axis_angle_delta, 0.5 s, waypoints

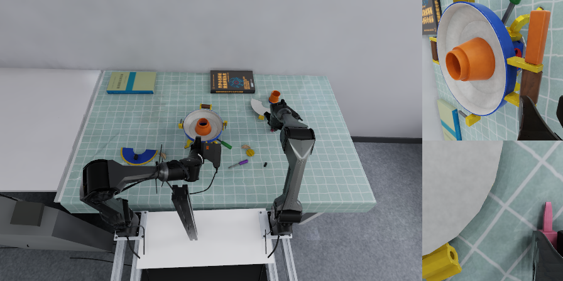R 467 -358 18, 18 -20 -96, -77 -64 -1, 13. L 247 24 170, 70 -7 -71, -71 7 -70, 26. Camera -194 -8 968, 52 -2 -85, -1 -100 2

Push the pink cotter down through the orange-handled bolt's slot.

right position: -0.2 0.3 3.0; rotation: 0.29 -0.84 0.45 0.1; gripper: 0.0
left position: 0.0 0.0 0.0; gripper: 2.5
